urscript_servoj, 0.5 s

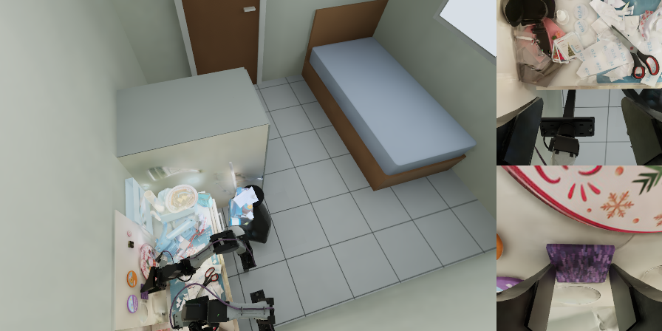R joints 8 103 62 29 8 97, 540 -84 223, 98 0 -20, -20 10 -97, 58. L joints -15 86 112 -87 -8 -12, 275 110 317, 48 1 -87, -2 -100 -2, 87. Camera 76 157 1583, -15 -50 -85, -96 28 0
servoj([0.1403, 1.7971, 1.0872, 0.4999, 0.1397, 1.6984]) # right
rq_move(84) # right
servoj([-0.2607, 1.5053, 1.9472, -1.5251, -0.1312, -0.2103]) # left
rq_move(0) # left

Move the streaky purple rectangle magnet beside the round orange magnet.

servoj([0.1273, 1.6425, 1.0147, 0.4393, 0.1302, 1.5363]) # right
rq_move(204) # right
